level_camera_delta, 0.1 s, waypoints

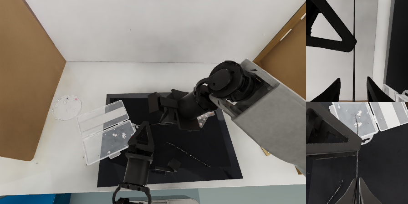R 57 393 144, -49 87 -5, -11 0 99, 5. L 4 404 130, 16 1 99, 1 100 -1, 34. Camera 508, 6 88 47, 100 -6 0

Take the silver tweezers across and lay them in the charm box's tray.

R498500500500500501495 L501502498499501500502
